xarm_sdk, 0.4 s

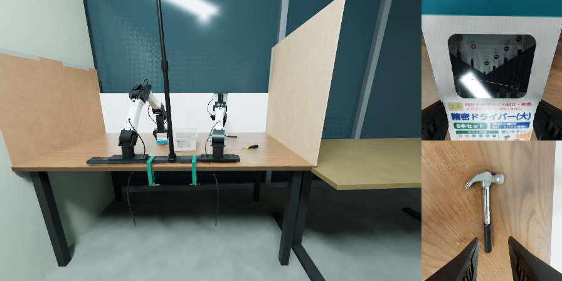R 562 -327 111, 34 -11 -93, 88 -30 36, 32. L 398 168 29, 6 -1 -100, 24 -97 2, 76. Camera -893 -193 369, 97 -2 -26, -2 -100 0
right.set_servo_cartesian([561.7, -326.6, 110.6, 158.8, -0.1, 71.4])
right.set_gripper_position(290)
left.set_servo_cartesian([398.3, 168.0, 29.2, 178.7, -3.3, 14.1])
left.set_gripper_position(698)

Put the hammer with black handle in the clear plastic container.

right.set_servo_cartesian([560.0, -330.6, 80.5, 161.5, 0.2, 70.3])
right.set_gripper_position(286)
left.set_servo_cartesian([397.1, 165.8, 17.6, 180.2, -2.9, 13.7])
left.set_gripper_position(502)
